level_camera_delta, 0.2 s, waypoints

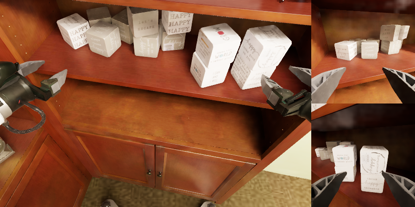R 276 336 331, -35 13 93, 93 0 36, 82. L -277 391 413, 44 18 88, 90 0 -44, 83. Camera 752, 0 80 60, 100 0 0

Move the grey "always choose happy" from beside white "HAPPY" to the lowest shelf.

R510514478497492499502 L518503526499501501501
